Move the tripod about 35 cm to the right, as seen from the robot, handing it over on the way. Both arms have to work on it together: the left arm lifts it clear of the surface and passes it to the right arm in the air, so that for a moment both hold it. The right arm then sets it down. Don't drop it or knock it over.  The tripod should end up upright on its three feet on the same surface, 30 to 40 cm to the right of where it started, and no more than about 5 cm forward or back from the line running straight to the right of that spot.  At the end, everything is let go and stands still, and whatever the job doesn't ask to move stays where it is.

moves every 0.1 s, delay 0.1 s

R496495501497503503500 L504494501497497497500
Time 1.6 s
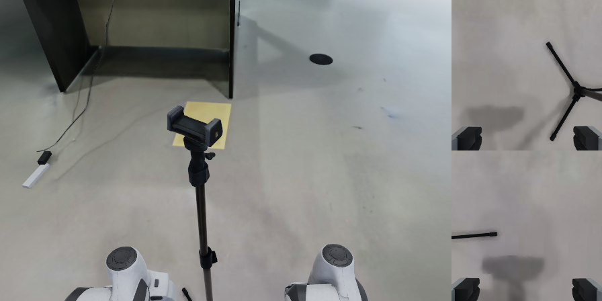C543 R566747342502600498600498502079e568659229 L439745341500600500600500506077e443659226

R492490501494507505500 L509487502494494495500
R488484503491510508500 L513479505491491492500
R486482504489511509500 L515477506489490491500
R486482503488512510500 L516478505488490490500
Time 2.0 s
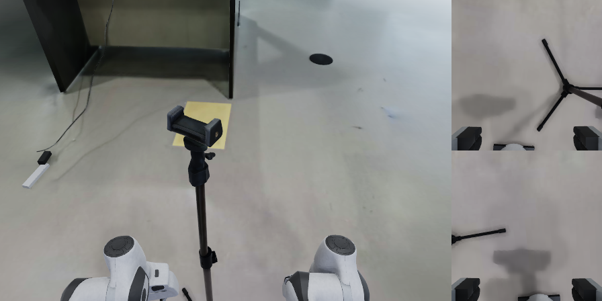C543 R561742342491599488599508488078e568657233 L443738342510599489598492518077e443657230

R487482504489512509500 L515478505489489491500
R487483503489512509500 L515479504489489491500
R487483502489512509500 L515479503489489491500
R487483502489512510500 L514480504489489490500
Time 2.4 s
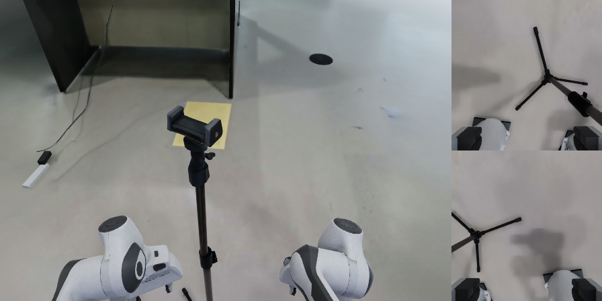C543 R556735343474593475593517468078e569655240 L449729343526594477592483536077e442655238

R487483503489512509500 L514480505489489490500
R488485502489512509500 L513481503489490490500
R488485503489512509500 L513481503489490491500
R489485502489512510500 L513482503489489491500
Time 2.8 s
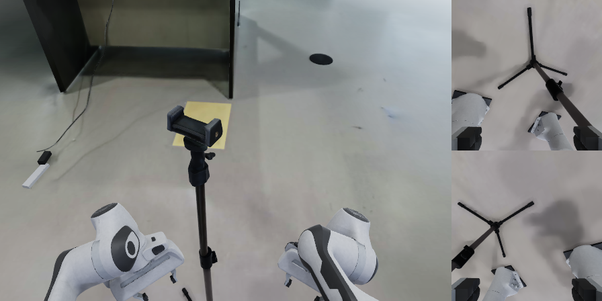C543 R551729344457584467583522448078e569654245 L455722344543585468582479553077e441654244

R489485502489512510500 L513482503489489491500
R489486502489512509500 L512483503489489490500
R489487502489512509500 L512483503489489490500
R489487502489512510500 L511485502489489491500
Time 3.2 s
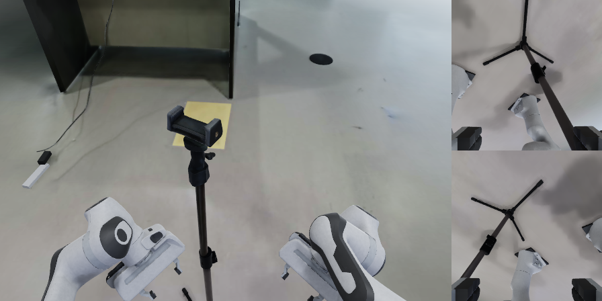C543 R546723344440572464569523431078e570653249 L460714344559572464569478569077e441653248

R490487502489512510500 L511485502489490491500
R491488501490512509500 L511485502489489490500
R490488501490512509500 L510486502489489490500
R490489500489513509500 L509488501489489491500
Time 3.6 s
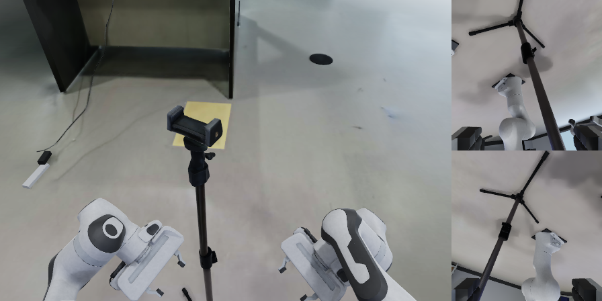C543 R542718345425557466552519417078e570653249 L464708345574557464554482582077e440653250

R491489500489513510500 L510488500489489491500
R491489500490512510500 L510488501490489490500
R491489499490512509500 L509489499490489490500
R491490499489513509500 L509490499489489491500
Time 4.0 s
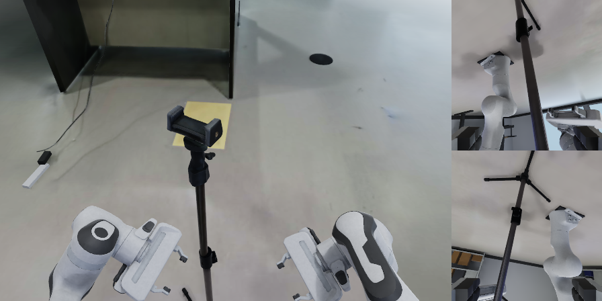C543 R538714345413540473534511406078e571654247 L468704345586541469538490592077e440653249

R491490499489513509500 L509490499489489491500
R493493499491511508500 L508491499491490492500
R494495500493509506500 L506493499493492493500
R497497500497505503500 L503497499496495497500
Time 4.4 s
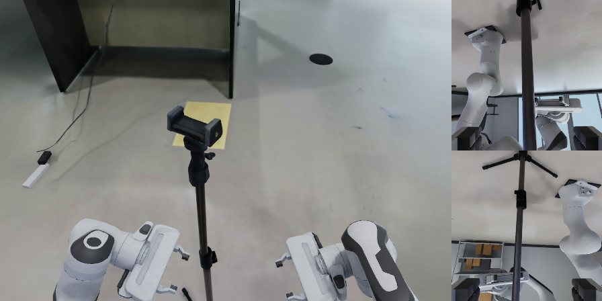C543 R535710345405527483518500402078e570654244 L472700345593527477524499597077e440653246

hold
hold
hold
hold
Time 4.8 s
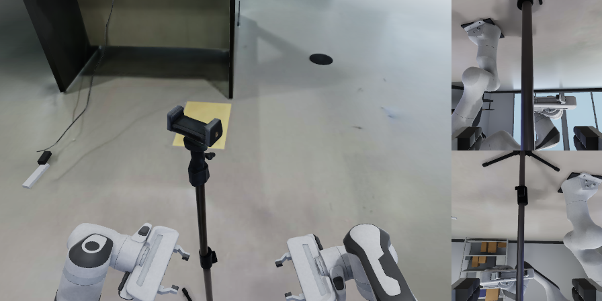C543 R535710344405526484516500401078e570654242 L472700345594526478523500597077e440654244

L515499497500500500493
L526498494500500500493
L531498493500500500486
L515499497500499499486
L509499498500500499486
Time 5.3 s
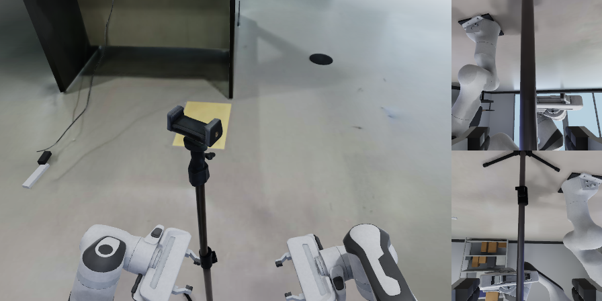C543 R535710344405526484516500401078e570654242 L481699342594526477523500597045e441654240

L511500497500500499496
L515499496500500500492
L513499498
L509499498500499500506
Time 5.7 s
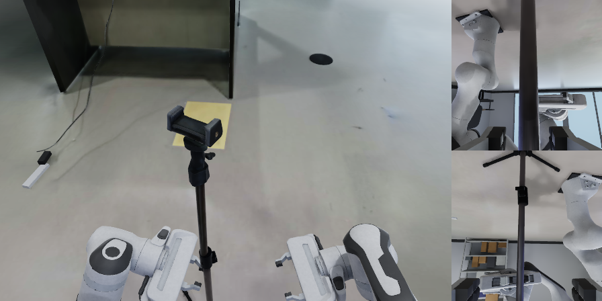C543 R535710345405526484516500401078e570654242 L486699341594526477523500597043e441655239

L508500499
L507500498
L507499499
L507499499
